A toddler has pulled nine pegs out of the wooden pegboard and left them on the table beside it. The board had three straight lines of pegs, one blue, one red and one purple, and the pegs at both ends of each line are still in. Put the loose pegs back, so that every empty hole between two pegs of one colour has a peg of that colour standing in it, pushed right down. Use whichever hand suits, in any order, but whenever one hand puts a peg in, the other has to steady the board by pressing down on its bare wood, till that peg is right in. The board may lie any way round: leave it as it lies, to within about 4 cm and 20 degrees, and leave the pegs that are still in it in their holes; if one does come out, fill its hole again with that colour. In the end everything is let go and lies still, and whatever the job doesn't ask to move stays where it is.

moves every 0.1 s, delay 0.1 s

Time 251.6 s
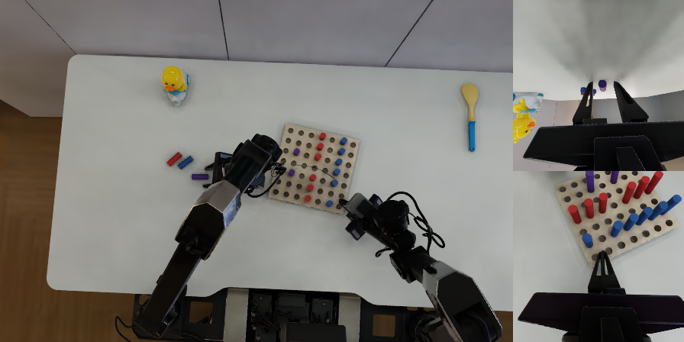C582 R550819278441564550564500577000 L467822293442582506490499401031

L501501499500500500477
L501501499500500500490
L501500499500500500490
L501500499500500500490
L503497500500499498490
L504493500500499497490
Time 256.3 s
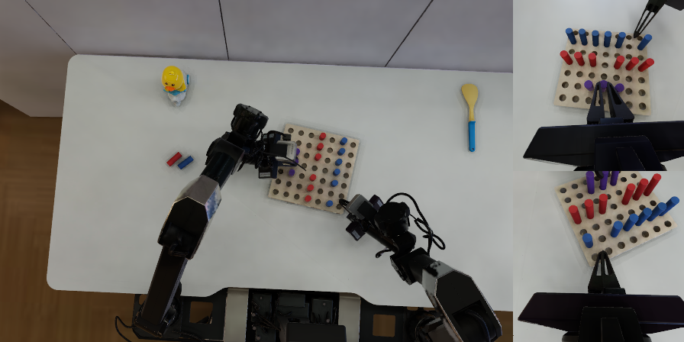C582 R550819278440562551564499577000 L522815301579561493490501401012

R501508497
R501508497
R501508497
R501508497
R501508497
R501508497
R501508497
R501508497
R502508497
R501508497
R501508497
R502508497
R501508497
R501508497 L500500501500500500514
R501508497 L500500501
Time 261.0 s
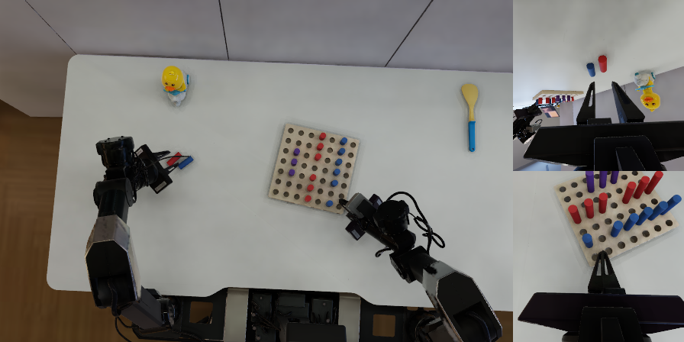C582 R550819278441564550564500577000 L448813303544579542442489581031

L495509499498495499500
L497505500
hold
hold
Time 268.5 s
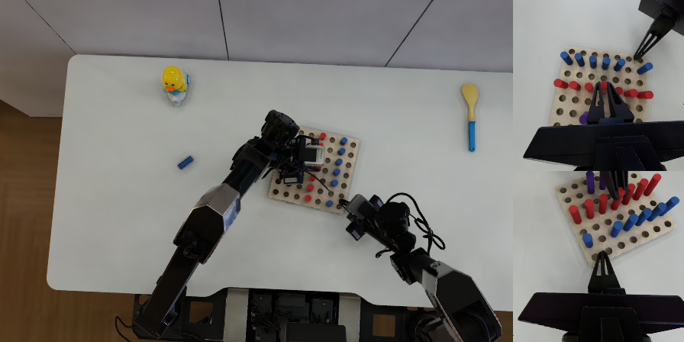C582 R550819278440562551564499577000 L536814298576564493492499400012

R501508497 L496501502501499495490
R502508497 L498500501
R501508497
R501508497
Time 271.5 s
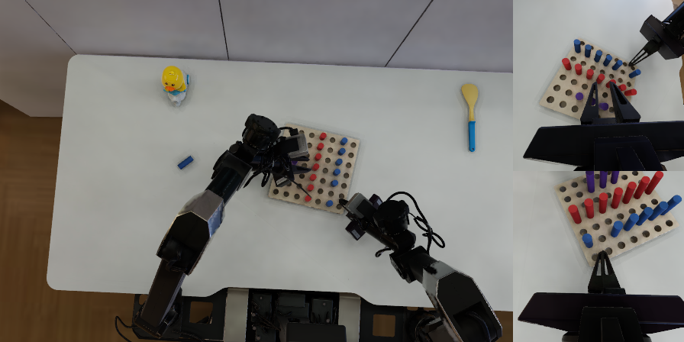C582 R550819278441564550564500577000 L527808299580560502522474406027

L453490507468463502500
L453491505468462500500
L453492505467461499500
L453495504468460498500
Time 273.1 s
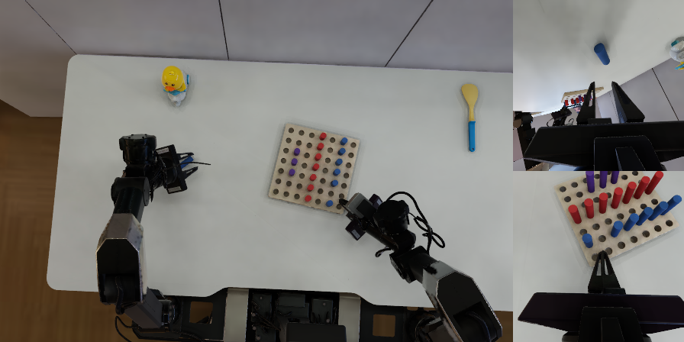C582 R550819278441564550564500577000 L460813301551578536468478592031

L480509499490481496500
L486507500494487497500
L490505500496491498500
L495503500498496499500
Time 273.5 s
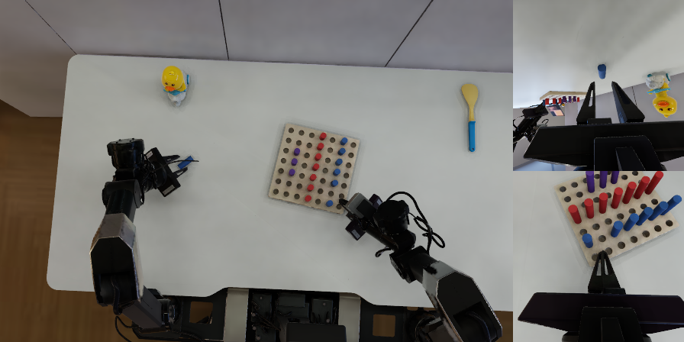C582 R550819278441564550564500577000 L453816301547579538445492583031

L497501500
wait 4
L500502500499499500500
L500503500
L501508499496497500500
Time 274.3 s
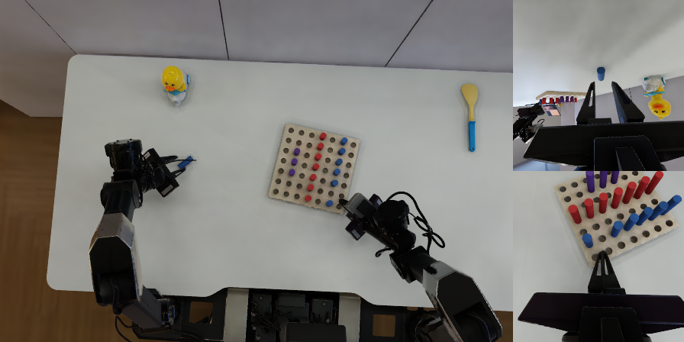C582 R550819278441564550564500577000 L452817301547580539443494582031

L501512498495496500500
L501514498496497500500
L502514498497499500500
L502510499
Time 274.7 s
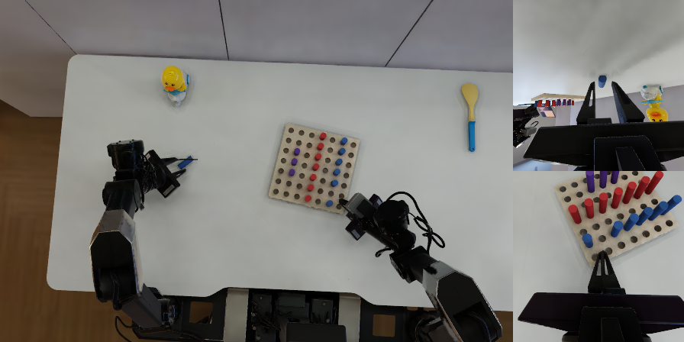C582 R550819278441564550564500577000 L452820300545581537439498579031

L501507500
L501503500499500500470
L501501500500500500470
L501500501500500500483
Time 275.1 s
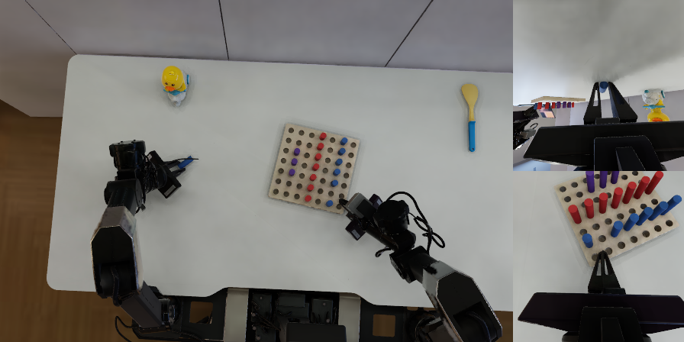C582 R550819278441564550564500577000 L452823300545582536439499579015

L501500500500500500489
L501500500500500500489
L501500500500500500489
L502497500501502500490
L503494500502503501490
L512481500506513503490
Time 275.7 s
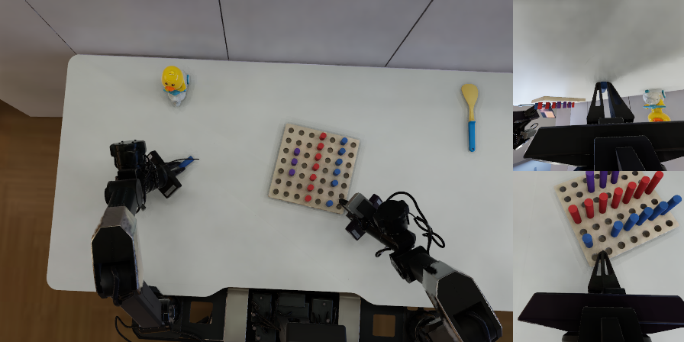C582 R550819278441564550564500577000 L453823300545582535439499580012

L520469499510522506490
L532455501518533508490
L540449499522541509490
L546453498524545509490
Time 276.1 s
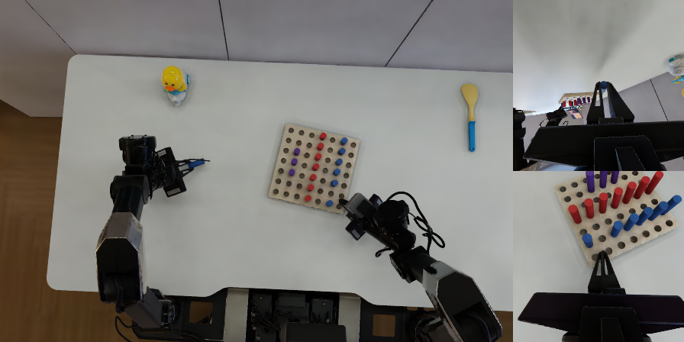C582 R550819278441564550564500577000 L461812299549582531474480594012

L549458497526547508490
L550473495526547508490
L550485494526547507490
L550495492526547506490
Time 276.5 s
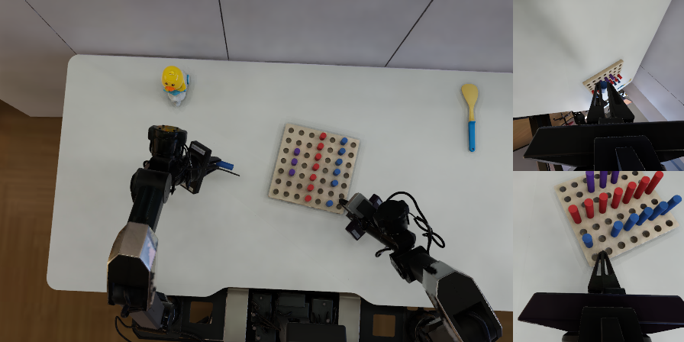C582 R550819278441564550564500577000 L480798298557578525540447575012

L550500491526546505490
L550501491528546504490
L551500491529546503490
L551500490529545502490
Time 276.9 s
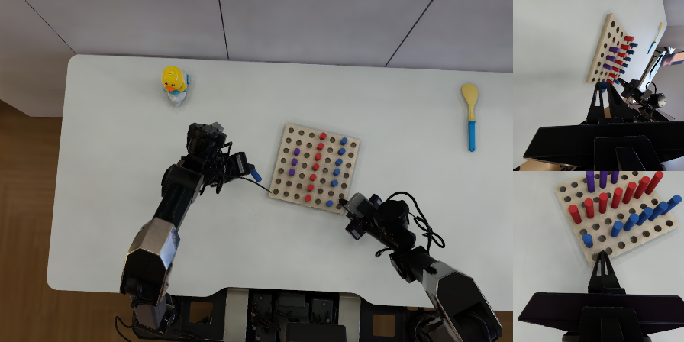C582 R550819278441564550564500577000 L498798294563576514576436509012

L551500489529545501490
L552500488529545499490
L551501487529545498490
L549504486529543497490
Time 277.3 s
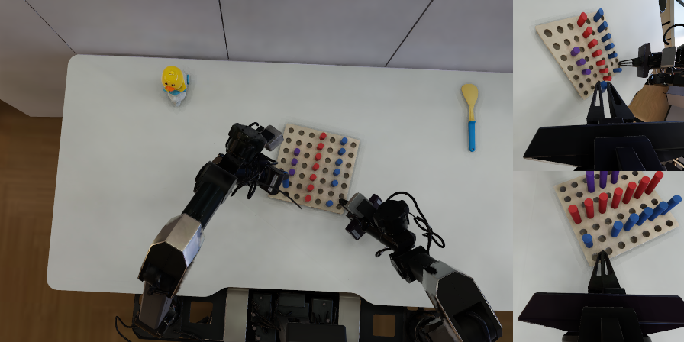C582 R550819278441564550564500577000 L518797290568573504558450435012

L547506486527540496490
L541513486524535496490
L537518487521531496490
L529522490516525496490
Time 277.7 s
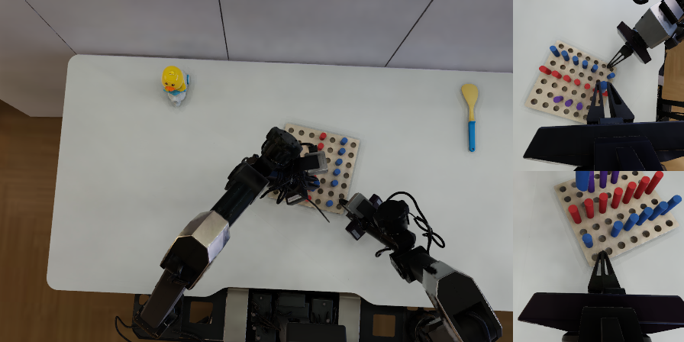C582 R550819278441564550564500577000 L535800285571571494509482402012

L524524492513520496490
L515520495509513497490
L510515495505508498490
L505508497502504499490
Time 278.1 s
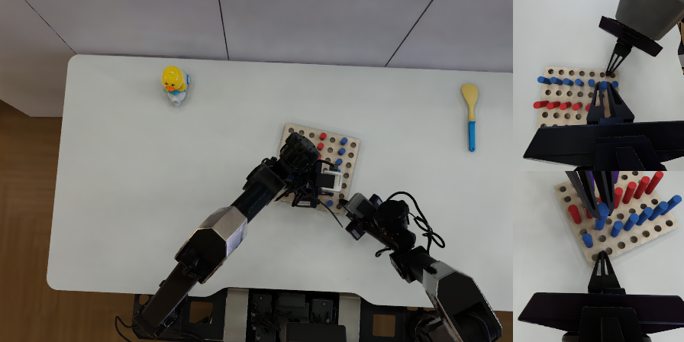C582 R550819278441564550564500577000 L543807283571569488484500401012

L503503498501503500490
hold
hold
hold
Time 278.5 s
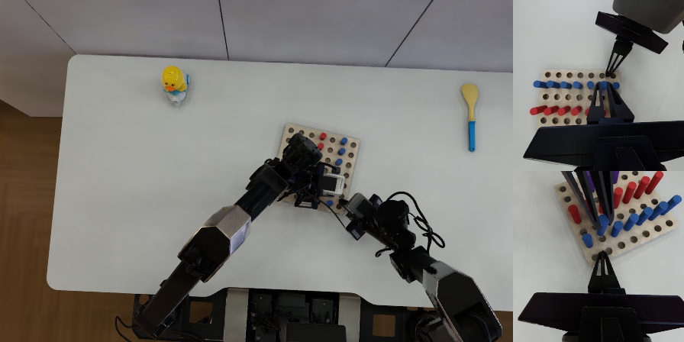C582 R550819278441564550564500577000 L544809283571569487481502402012

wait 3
R500502499 L501501500
R501505498 L501503500
R501506497 L502504499499500499490
R502508497 L502505499498501499490
R502508497 L501506500
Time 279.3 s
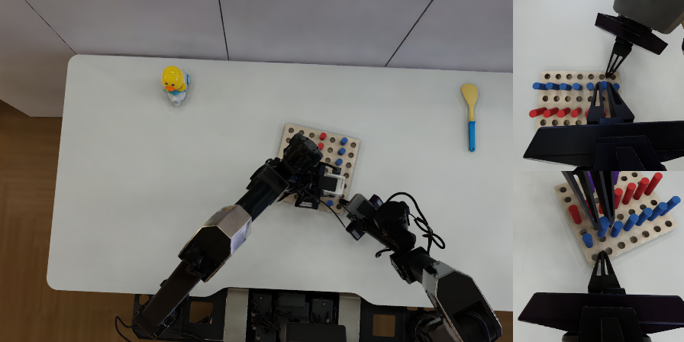C582 R550819278441562551564499577000 L545810282572568486480501402012

R501508497 L500507501
R501508497 L500507501499500501490
R501508497 L501506501
R501508497 L501506501499500500490
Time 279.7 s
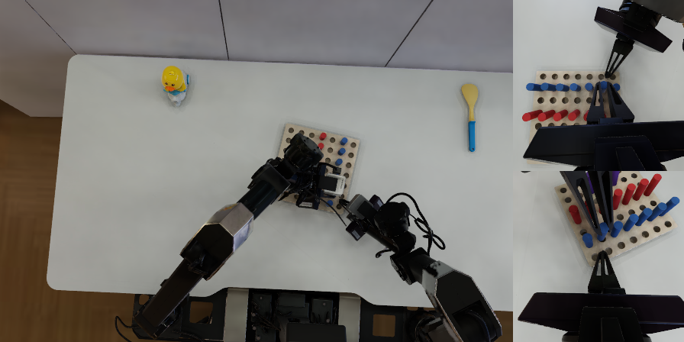C582 R550819278440562551564499577000 L545812282571568485479500402012

R502508497 L501507500498500500490
R502508497 L501507500498500498490
R501508497 L499508501498500496490
R501508497 L497506503499499494490
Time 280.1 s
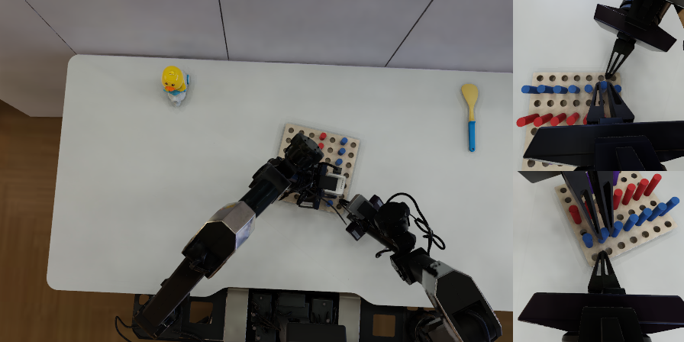C582 R550819278440562551564499577000 L546814282573566483478499402012

R502508497 L497503504500499492490
R501508497 L497502502500499496490
R501508497 L498501501
R502508497
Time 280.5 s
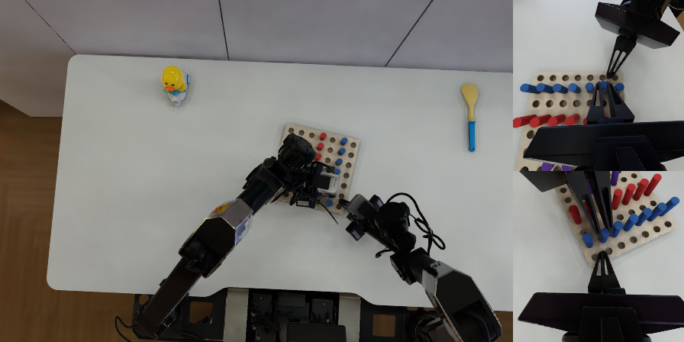C582 R550819278440562551564499577000 L545815283578561483478500402012

R502508497
R502508497
R501508497
R501508497
R502508497
R502508497
R501508497
R501508497
R501508497
R501508497
R502508497 L500500499
R501508497 L500499499
R501508497 L499500499500500500514
R502508497
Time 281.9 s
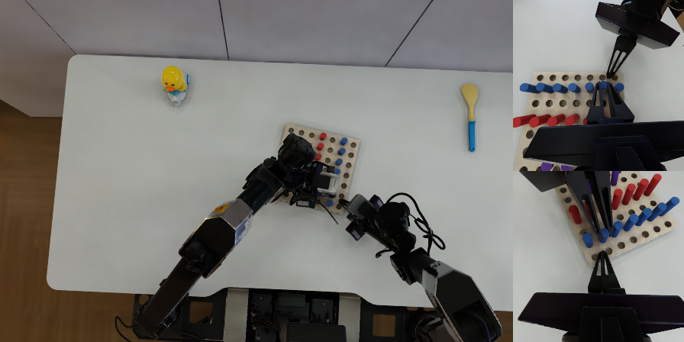C582 R550819278440562551564499577000 L545815282578561483478500402013

R502508497 L500500500
R501508497 L500498500500500499494
R501508497 L500495500501500499493
R502508497 L500493500501500499495
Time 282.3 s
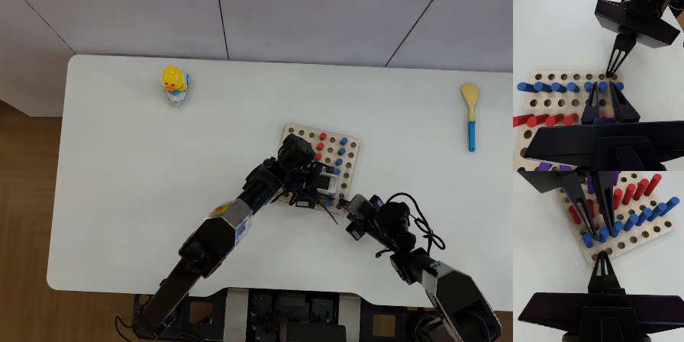C582 R550819278440562551564499577000 L545815282578561482479499402021

R501503499 L500488500502500498500
R500499500 L500485500503500497500
R500497500499500500500 L500483500
R500495500 L500483500
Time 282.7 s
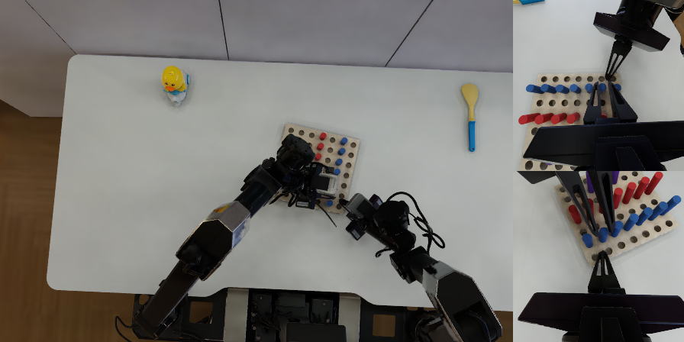C582 R550819278441563550564499576000 L545812282579559484479502402018

R499491500503499502500 L497482501500500500540
R499487501504499503500 L495480502500500500540
R498481502504499503500 L488479504501500499540
R497475503504499503500 L482479505501500499540
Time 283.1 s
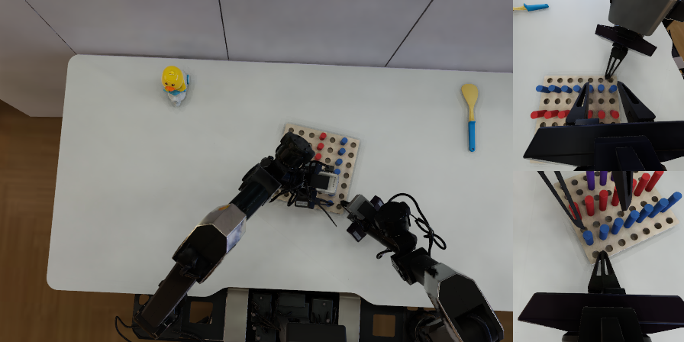C582 R551819277442565549565500576000 L543806282578560484479501402057

R499467503506499505540 L476480506500500499534
R501461503509499506540 L474480507501500499518
R508458497512499509540 L477483507501499499505
R513459491514498511540 L481485505
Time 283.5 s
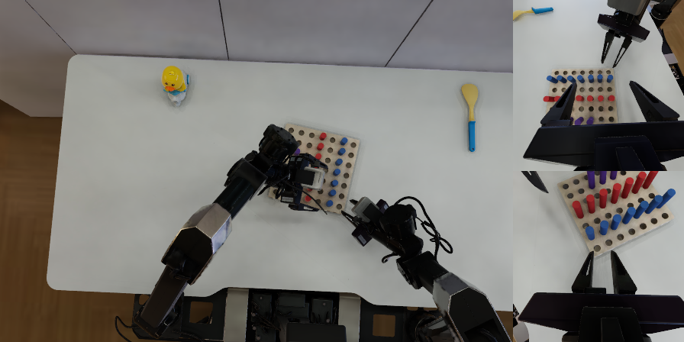C582 R554815274442565549565501576038 L535800284578560483478502402096

R517464488513499511540 L488489503
R517467488513499511538 L493493502
R511472493511499508521 L497496501
R506477498509499505508 L499497500
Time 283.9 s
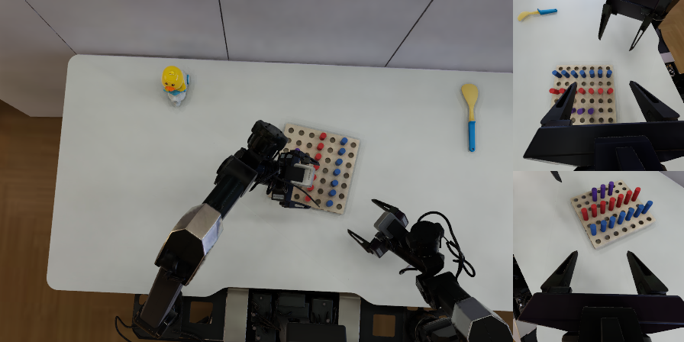C582 R561807268436554554565502576092 L531797285579560484479502402096

R500479503508498504500 L500498500
R498483504508499503500 L500498500
R496484505507499503500 L500498500
R496483505507498503500 L500498500
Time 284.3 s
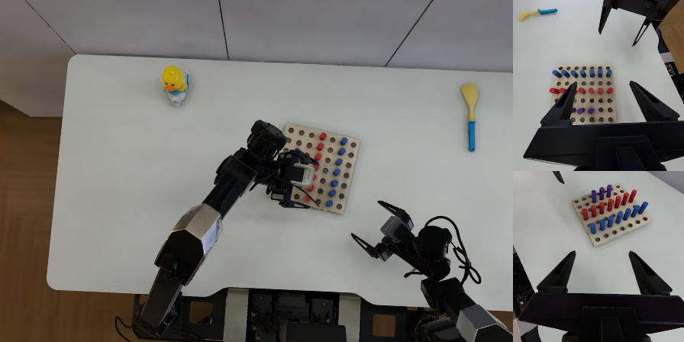C582 R562806267435553555565502576096 L530796285579560484479502402096

R496483505507498503500
R496483505507498503500
R497487504506499502500
R498492503504499501500
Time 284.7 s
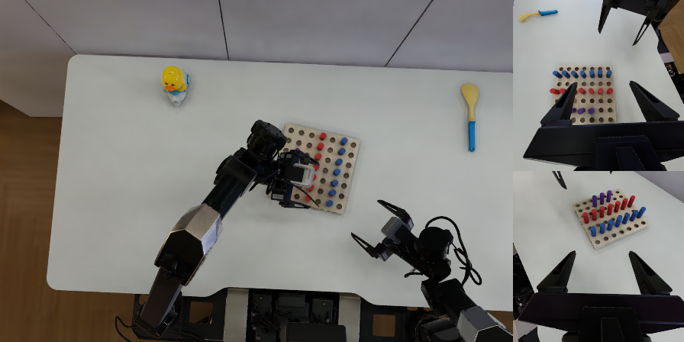C582 R562804268434550556565501576096 L531796285579559484479502402096

R499496501
R499497501
R500498501
hold
